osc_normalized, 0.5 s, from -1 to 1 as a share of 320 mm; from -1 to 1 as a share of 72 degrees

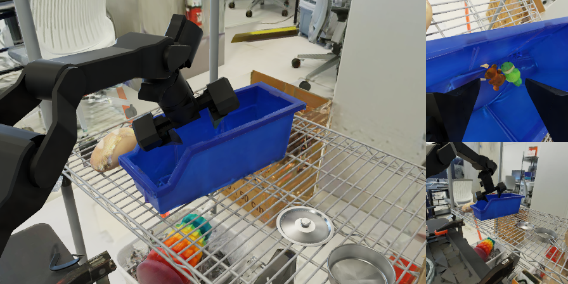R 541 295 109, 51 24 -82, 82 -42 39, 67. Camera 150 -241 509, 53 66 -54, 78 -63 0

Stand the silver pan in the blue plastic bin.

[-0.059, -0.028, 0.136, 0.131, 0.073, -0.213, 0.50]
